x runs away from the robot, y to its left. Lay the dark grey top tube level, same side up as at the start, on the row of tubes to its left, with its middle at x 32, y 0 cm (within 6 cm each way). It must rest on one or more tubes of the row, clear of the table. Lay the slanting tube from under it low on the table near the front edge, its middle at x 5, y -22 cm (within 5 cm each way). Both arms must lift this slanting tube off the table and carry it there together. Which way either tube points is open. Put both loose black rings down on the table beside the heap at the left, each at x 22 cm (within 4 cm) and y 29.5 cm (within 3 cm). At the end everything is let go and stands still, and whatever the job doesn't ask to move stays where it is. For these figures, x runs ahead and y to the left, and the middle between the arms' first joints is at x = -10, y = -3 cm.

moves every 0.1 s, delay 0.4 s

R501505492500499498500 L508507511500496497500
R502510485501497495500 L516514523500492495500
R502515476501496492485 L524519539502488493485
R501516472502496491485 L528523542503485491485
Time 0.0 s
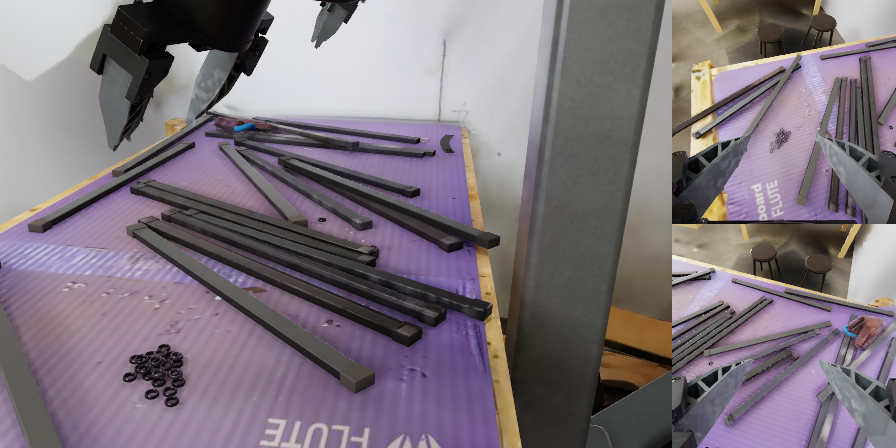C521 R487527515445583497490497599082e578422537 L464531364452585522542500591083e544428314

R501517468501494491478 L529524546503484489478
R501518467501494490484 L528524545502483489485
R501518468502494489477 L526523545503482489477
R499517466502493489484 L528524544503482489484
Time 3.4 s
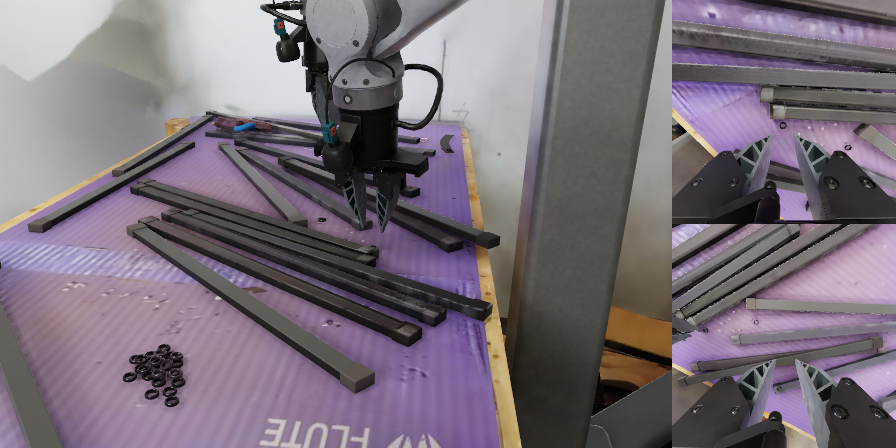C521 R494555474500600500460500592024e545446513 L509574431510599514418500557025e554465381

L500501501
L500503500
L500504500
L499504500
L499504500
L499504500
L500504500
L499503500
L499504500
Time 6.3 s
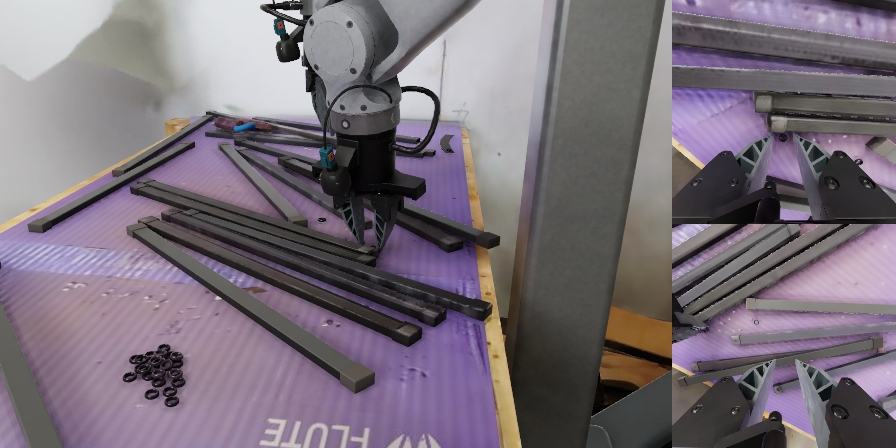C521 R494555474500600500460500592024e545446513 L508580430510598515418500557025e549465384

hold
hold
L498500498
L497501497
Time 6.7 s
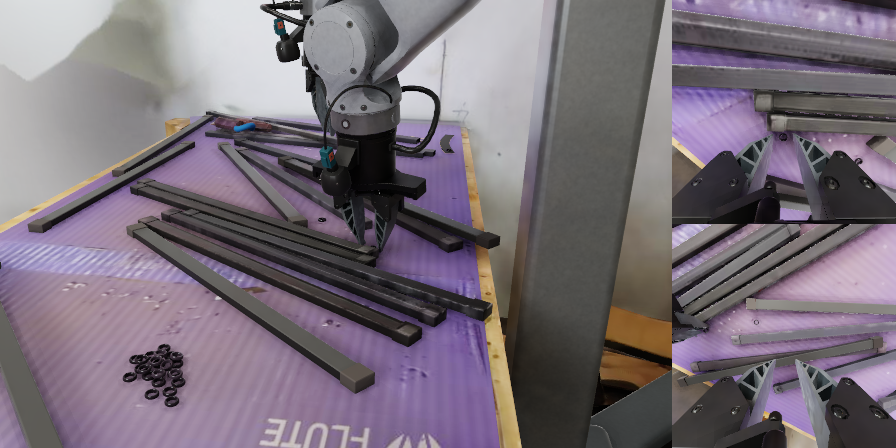C521 R494555474500600500460500592024e545446513 L509580430510598515418500557025e549465384

L498501497500500500483
L500501498500500500483
L500501498500500500493
hold
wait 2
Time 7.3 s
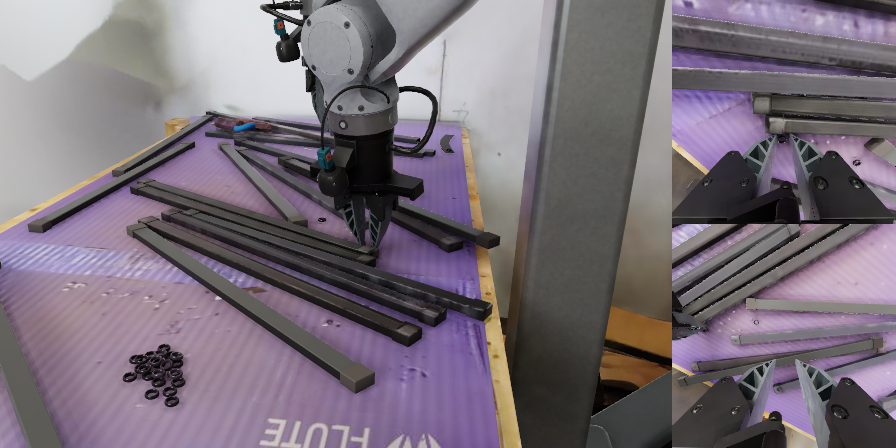C521 R494555474500600500460500592024e545446513 L508581430510598515418499557013e549465384

L501500498
hold
L501495498
L500489499
L500486499
L500485499
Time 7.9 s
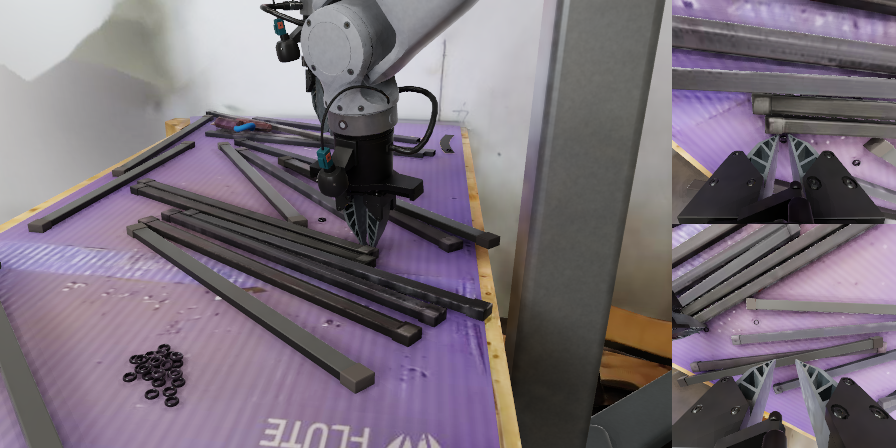C521 R494555474500600500460500592024e545446513 L508581430510598515418499557010e549465383

L500492499
L500498499
hold
hold
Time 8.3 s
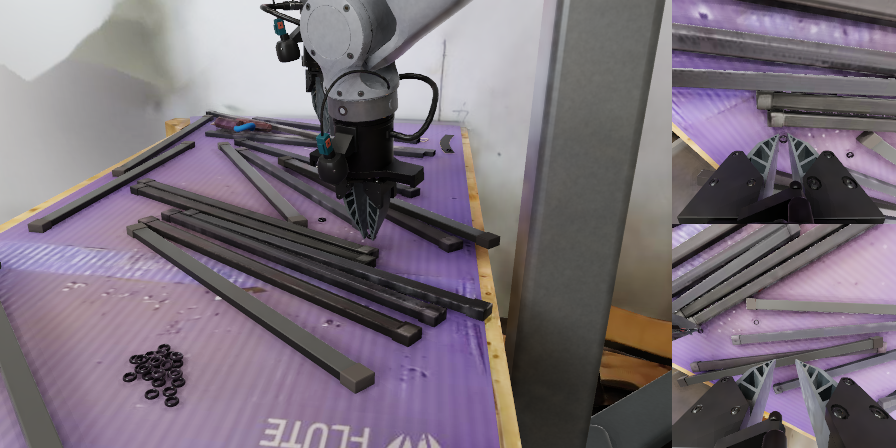C521 R494555474500600500460500592024e545446513 L508576430510598515418500557010e552465382

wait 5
L493495485499503501500
L486490470498506502500
L478492455496509504500
Re491492504 L476496448496511505500
Re489490505 L474499444495512505500
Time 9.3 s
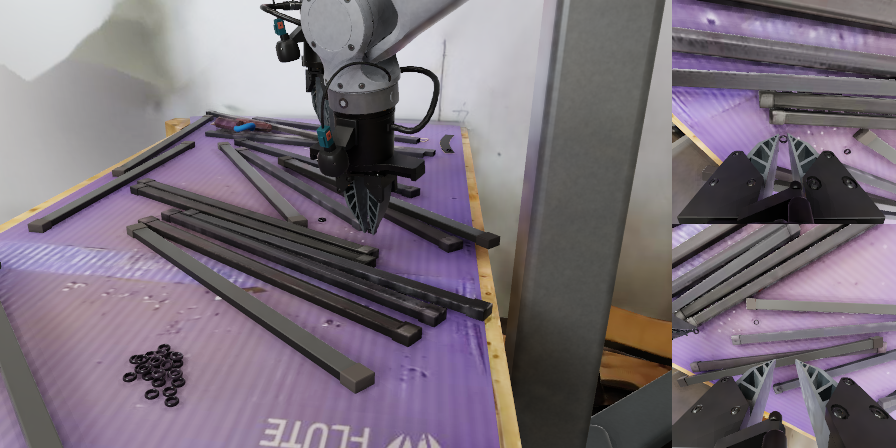C521 R494555474500600500460500592024e545446513 L507574428510598515418500558010e553465380

R497498506 L473500444495512505500
R498499504 L472499445495512506500
R500500502 L472499444495513506500
Re492492504 L473500445495513505500
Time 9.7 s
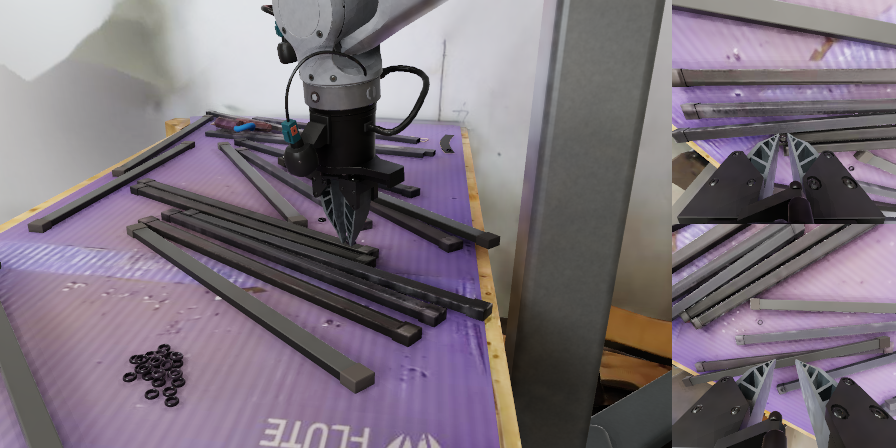C521 R494555472501600499461501592024e544445514 L500572411507599509427499568011e552465369

Re490490504 L474500443495512505500
R497499505 L475500443495511504500
R498499504 L475500442495510504500
R500500503 L477508450497506502500
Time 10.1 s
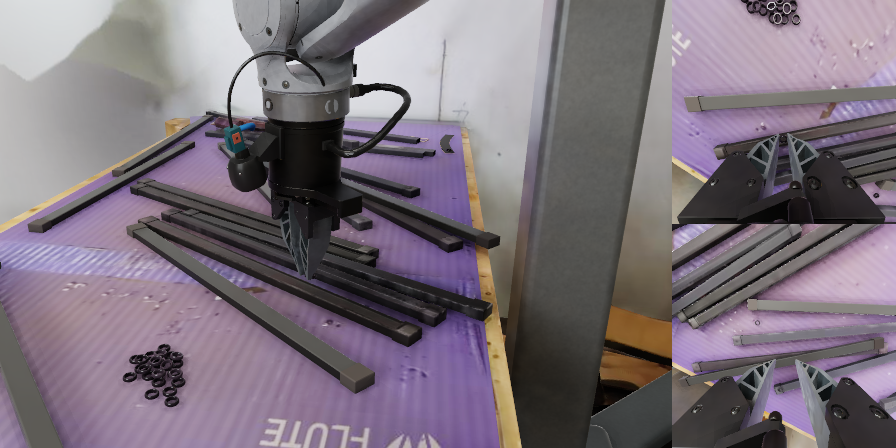C521 R494555473501600499461501592024e542444514 L489572389500600503441498581011e547463358

R500500503e493493503 L481517455498503500500
R500500503e492491503 L488519473
R498499505 L494517486
R499499503 L499511500500500500514
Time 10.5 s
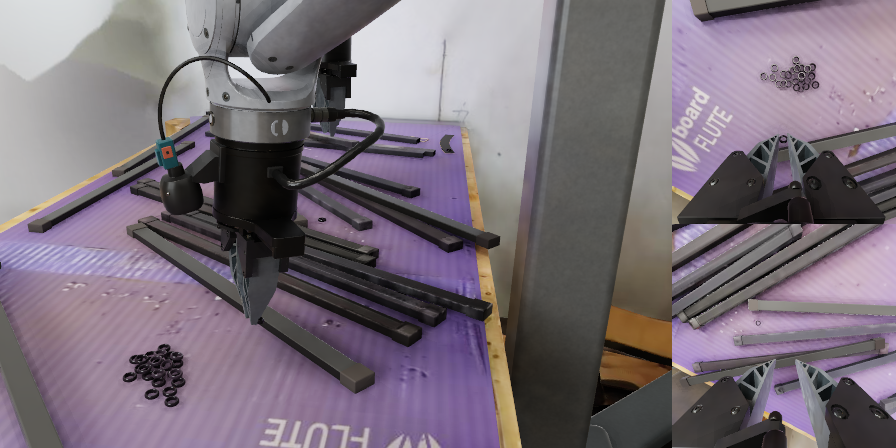C521 R494555473500600500460500592024e539442515 L479572367494600498454499589011e541459349

L500504501500500500514
R499513491 L500500502500500500509
R498526480e486511475
R500535466e484517461 L501486505
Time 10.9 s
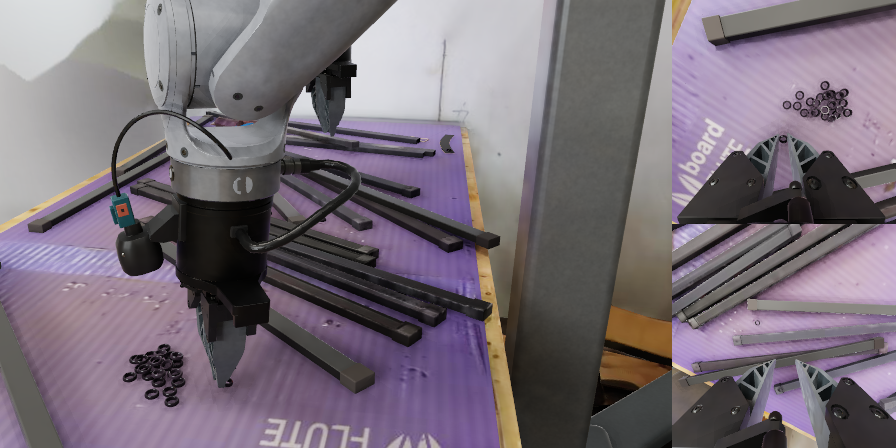C521 R494555473500600500460500592024e537440515 L475579357494600497456500590013e532458351

R497538463 L504473506
R498533465 L507469511
R501527468 L512472516
R501514482 L509485513
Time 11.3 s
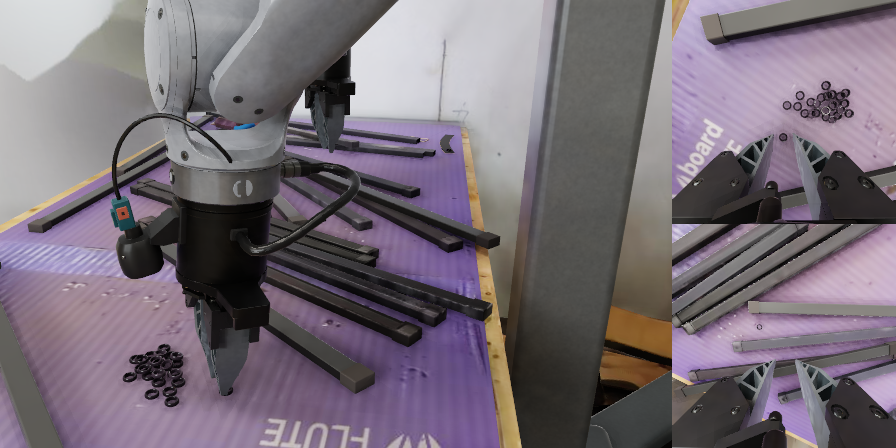C521 R493562469500600500461500592024e534443508 L475579357494600496455501589024e533458351

R502504492 L503496504
hold
hold
hold
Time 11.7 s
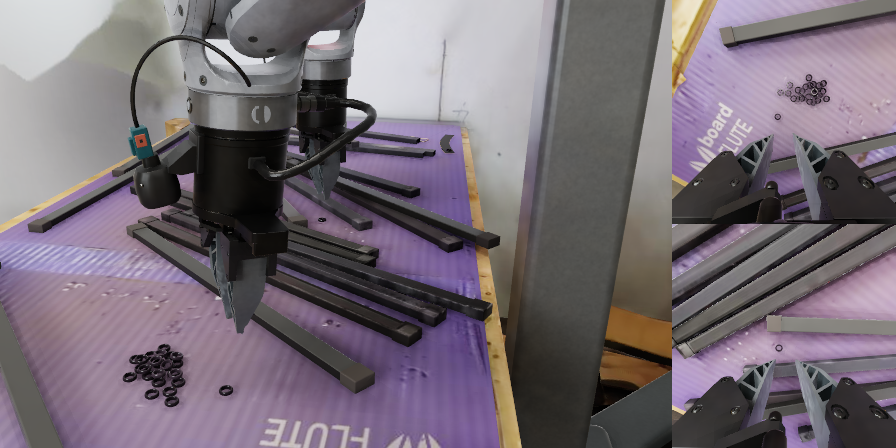C521 R492573457500600500461500592024e531450492 L478568362494600497455501589024e542457344

hold
R500502501
R500504500
R501504499
R501504498
R501504498
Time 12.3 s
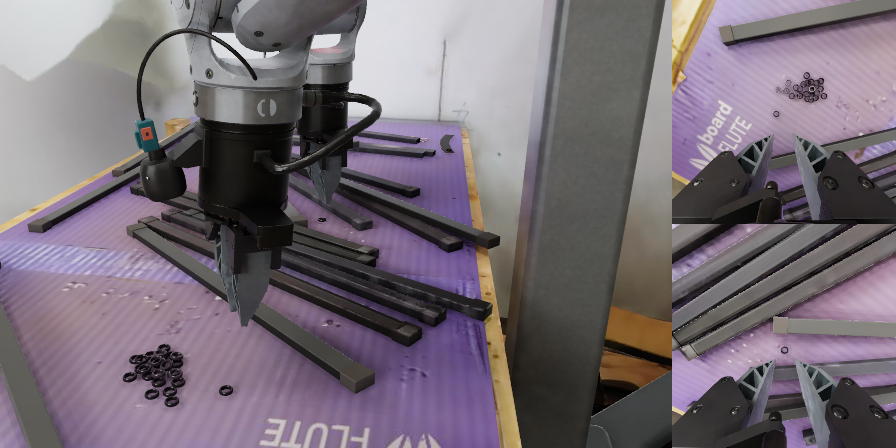C521 R492574456500600500461500592024e531451490 L479567362494600497455500590024e543457344

R501504498
R501505498
R500503499
R500503499
